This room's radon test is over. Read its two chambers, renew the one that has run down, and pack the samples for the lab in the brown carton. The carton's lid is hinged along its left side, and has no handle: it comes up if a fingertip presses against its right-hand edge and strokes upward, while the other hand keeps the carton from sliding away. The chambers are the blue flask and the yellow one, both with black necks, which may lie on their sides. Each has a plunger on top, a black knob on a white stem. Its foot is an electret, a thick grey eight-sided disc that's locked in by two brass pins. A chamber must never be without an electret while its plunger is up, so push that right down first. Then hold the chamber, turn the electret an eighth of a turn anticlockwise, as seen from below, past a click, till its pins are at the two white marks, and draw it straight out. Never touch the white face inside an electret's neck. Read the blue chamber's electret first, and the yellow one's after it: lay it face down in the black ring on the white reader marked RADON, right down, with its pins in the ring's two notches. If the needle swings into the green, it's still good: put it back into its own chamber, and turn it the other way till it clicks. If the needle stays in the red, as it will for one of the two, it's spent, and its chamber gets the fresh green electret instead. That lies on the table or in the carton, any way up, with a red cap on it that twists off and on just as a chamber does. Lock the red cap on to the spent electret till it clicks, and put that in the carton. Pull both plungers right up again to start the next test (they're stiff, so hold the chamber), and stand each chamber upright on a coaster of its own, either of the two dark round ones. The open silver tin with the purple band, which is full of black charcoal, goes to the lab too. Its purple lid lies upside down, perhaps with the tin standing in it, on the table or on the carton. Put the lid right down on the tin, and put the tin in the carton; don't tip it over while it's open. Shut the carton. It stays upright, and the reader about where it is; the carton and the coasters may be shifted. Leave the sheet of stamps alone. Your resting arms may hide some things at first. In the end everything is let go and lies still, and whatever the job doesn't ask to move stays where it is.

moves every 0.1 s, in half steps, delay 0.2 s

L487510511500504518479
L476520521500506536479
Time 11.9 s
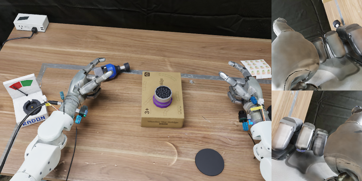C552 R577674404419494559447462424095e597652258 L479674409593488534473540588095e424649275

L457522535501508552494
L454526541500510562500
L450524543501510566500
L452520543501512564500
L456520539501510564500
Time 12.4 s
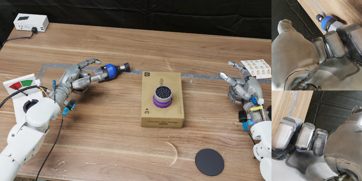C552 R577674404419494559447462424095e597652258 L470683416591533527464526590074e417641282

L456520539499510564500
L467518532500510556500
L475512529501508550500
L486516522501508544500
L494514517500508538500
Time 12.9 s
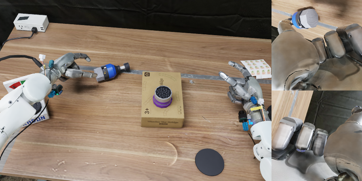C552 R577674404419494559447462424095e597652258 L459690424562576519463507593074e412631292

L505518512500504524500
L513522511501502512500
L513516505
L506506501
hold
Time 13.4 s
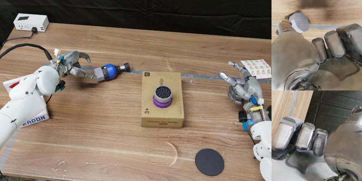C552 R577674404419494559447462424095e597652258 L460695426547587517466500594074e414629297

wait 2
L508510503
L515522505500500498500
L514518503
L510516503
L509514505
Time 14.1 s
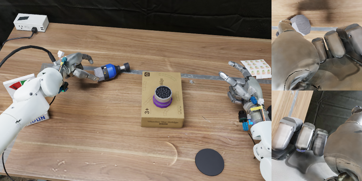C552 R577674404419494559447462424095e597652258 L462698427548586517466500594074e417630298

L512516503
L510514503
L508512503
L508512503
L508512501
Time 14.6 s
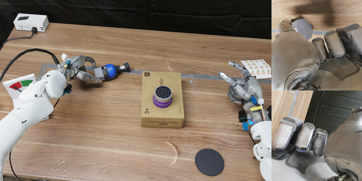C552 R577674404419494559447462424095e597652258 L464702428548586517466500594074e419631299

L508510501
L504506502
hold
hold
hold
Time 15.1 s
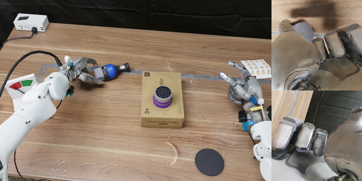C552 R577674404419494559447462424095e597652258 L465704428548586517466500594074e421632300

hold
L502498500500502500460
L500500500500502500460
L498500500498500500460
L500500500498500500460
L500500500500500500460
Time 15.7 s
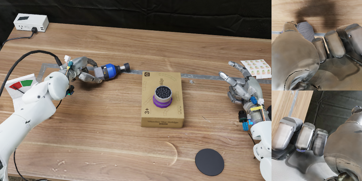C552 R577674404419494559447462424095e597652258 L465704428548586517466500594048e421632300

hold
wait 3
L500480500
L500458500
L497434492
L496424484
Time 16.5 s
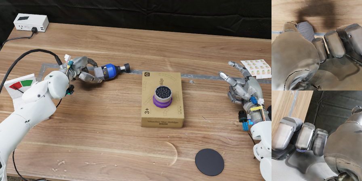C552 R577674404419494559447462424095e597652258 L465701428548586516466501594048e419631299

L496426478
L498432476
L499458486
L500484496
hold
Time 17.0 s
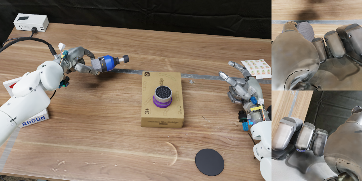C552 R577674404419494559447462424095e598652257 L465685423548586517466500594048e411627295

hold
L498496502
L498496502
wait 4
R480470498496492500485 L518482484493502489490
R462440498494484501485 L537466466485504475490
R445402496494480499495 L553450452480506466490
R437390492490476499500 L559446444476506460490
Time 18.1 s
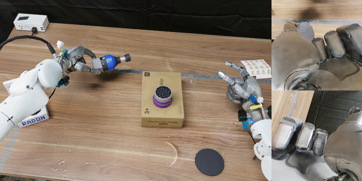C552 R573669404416496555452459423080e601650257 L469682420556582511468509594048e409627294

R430380485490476497500 L562440441476506458490
R432378485490478497500 L560440440476506458490
R432374481490478497500 L560442438476506458490
R433376479489478495500 L558442438476506458490
R435376477489480493500 L560444438474508458490
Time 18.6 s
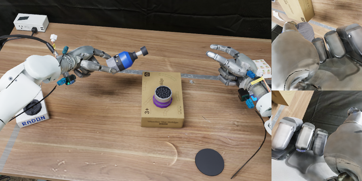C552 R556644400407502537468448421080e611643260 L485666404583555491483540590048e407627290

R437378472489482493500 L558444438474508460490
R441388470491484493500 L553450444478506464490
R445398470491484493500 L547454449480506466490
R445424470491484493500 L539464454481506472490
R447440471491486493500 L534468460483506476490
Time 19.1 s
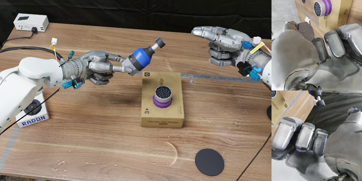C552 R539619391403511520478439424080e614634272 L500652389595520477507561579048e408630286

R457478476493492495500 L529474469488504481490
R464502482e507488507 L523480473490504483490
R479514488e514490495 L512490485495502490490
R491510495 L506498495
hold
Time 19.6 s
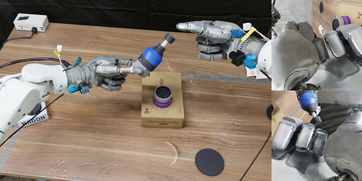C552 R530614386402515513481436426080e613629280 L506645382596502472520567572048e409634284

hold
hold
R487506495
R475512493
R471522489
R474526487e503506490
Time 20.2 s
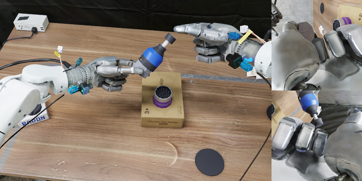C552 R528615385402515513480436426080e614629279 L506645382596502472520567572048e409634284

R478530486e507504485
R478532484
R478534482
R480528486
R481530488
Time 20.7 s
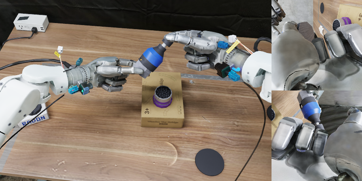C552 R522620383402515514480437425080e613632277 L506646382596502472520567572048e409634284

R478532486
R482528484
R484524484494496501500 L502494498
R495506490494496501500 L502494500
R504492498494496501500 L502492500
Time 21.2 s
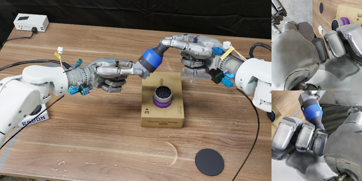C552 R521622383402515516479438425080e613633276 L506647382596502472519567571048e409634284

R510482503 L502492500
R517476508 L500494502
R515484509
R511494507
R504500502 L498504500
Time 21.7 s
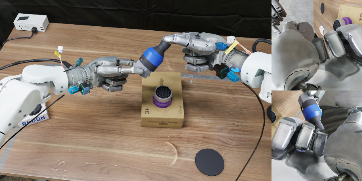C552 R523618383402515513481436426080e613631278 L506645382596502472520566572048e409634284

L498504500
L498504500
hold
hold
hold
hold
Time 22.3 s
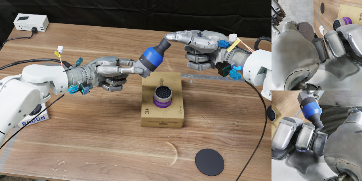C552 R524618383402515513480436426080e614631278 L506645382596502472520567572048e409634284

hold
R511508511502502498500
R524516522
R512546519498504498500
R493574511
R469582493494498499500
R460576484494496501500
R454550487
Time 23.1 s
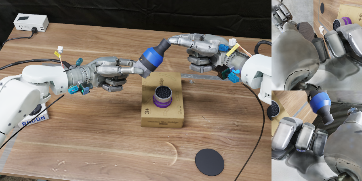C552 R525630387403517515477436427080e613632276 L506645382596502472520567572048e409634284

R453540491496496502500
R457522496
R462512502
R478502502
R490500499
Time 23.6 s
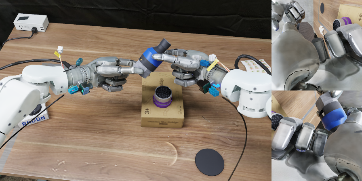C552 R516638386402517513479434428080e609636276 L506645382596502472520567572048e409634284

hold
hold
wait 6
R498500500500500500460
R500500500500500500460
R500500500500500500460
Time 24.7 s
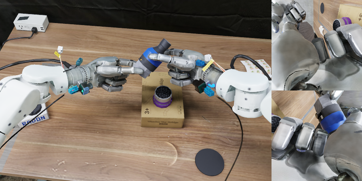C552 R514638386402516513480434427054e608637277 L506646382596502472520567572048e409634284

R500500500500500500460
R500500500500500500460
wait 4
R502500500506494503490
R502500502513488507490
R502506502519482512490
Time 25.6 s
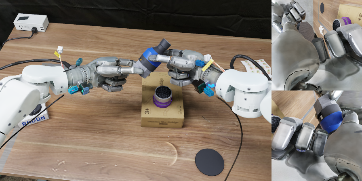C552 R514637386402515511482436425054e608637276 L506645382596502472520566572048e409634284

R502508502524478514490
R504510500524476514490 L502504498
R504508502522476514490 L502504498
R502508504522476514490
R501506506524478516490
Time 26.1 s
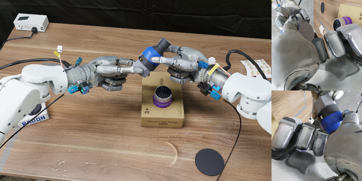C552 R515638386400503493505452412054e609637274 L506645382596502472520566572048e409634284

R501504506524478516490
R501504506524476516490
R499502508524476514490
R499500508524478514490
R499500508519482510490
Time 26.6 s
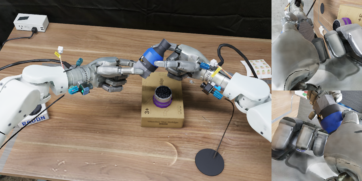C552 R515639386405494471530475408054e600639281 L506646382596502472520567572048e409634284

R497500508515486509490
R499498506506494503490
R498498504
R500496500498504498490 L498500496
R500496500496506498490 L493504495
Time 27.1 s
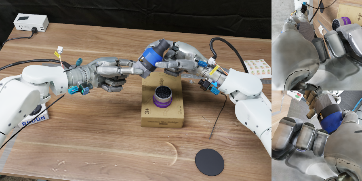C552 R515639387408492461540486409054e590637291 L506646382596502472519567572048e409634284

L491510491
L491512491
L493510495
R502498504 L491510495
R502498502 L489512493
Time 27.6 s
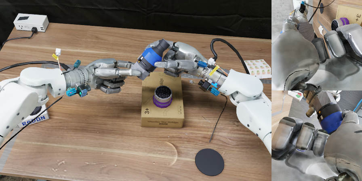C552 R514639386407492463538484409054e592638289 L504647381596502472520566572048e408634282

L491510495
L494504499
hold
hold
hold
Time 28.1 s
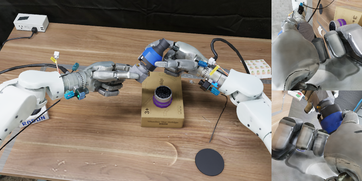C552 R514639387407492463538485409054e592638289 L503648380596502472520567572048e407633281

hold
L479518490505502508490
L458536482510506515490
L440542486522510534490
L433538493531514549490
L425528498534518555490
L422524500534520557490
L416524507534518559490
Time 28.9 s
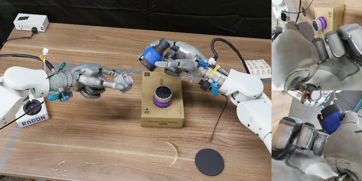C552 R514639387407492463538485409054e592638289 L488658378586539467508555583048e399624279

L414524507532518559490
L412522507530520557490
L410522507530520557490
L410522509528518559490
L410522509526518560490e491476489
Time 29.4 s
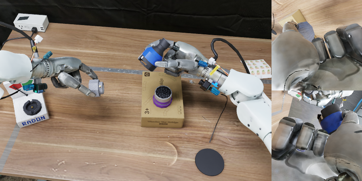C552 R514639387407492463538485409054e592638289 L464664380546585474500529596048e392609278

L413520511526520560490e495488486
L416520509524518558490
L416522507522518558490
L416524507520520560490
L418528504518520560490e499506488
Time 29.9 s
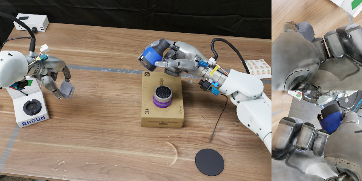C552 R514639387407492463538485409054e592638289 L440669385490599495507505600048e389602276

L420528504518520560490e498518484
L428532503516520559490
L434536499514520559490
L445538496511518553490
L457540492509516547490e504542483
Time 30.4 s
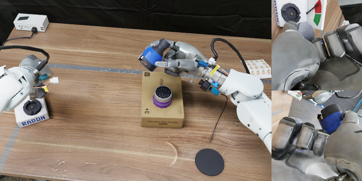C552 R514639387407492463538485409054e592638289 L418674389438576520525495597048e389603273

L473540493508514539490e508552481
L481542492505512532490
L491548493502508516490
L499554492
L502534496e511534491
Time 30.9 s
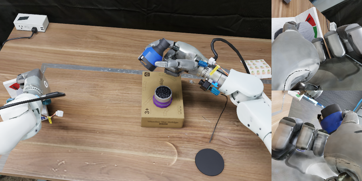C552 R514639387407492463538485409054e592638289 L410681388420550534538498592048e390610270

L504514498e507522491
hold
hold
hold
L504504500
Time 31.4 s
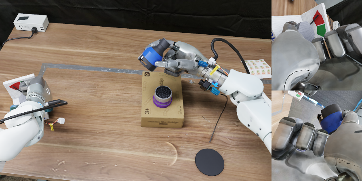C552 R514639387407492463538485409054e592638289 L410686388420550533538499592048e391615269

L506510497502504500490
L504510496
L499510494
L500508498e505520489
L500510500e509526489
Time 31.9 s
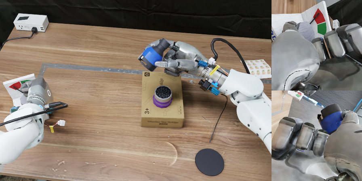C552 R514639387407492463538485409054e592638289 L411687387421550535540498592048e392616268

L500514498
L500512498
L500510500
L502512500
L502514500
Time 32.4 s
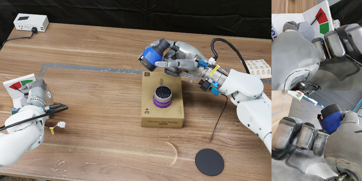C552 R514639387407492463538485409054e592638289 L410689388421550535540498592048e393619267

L500514498
L500512500e507518493
L500508500e508516495
L500506498
L500506498
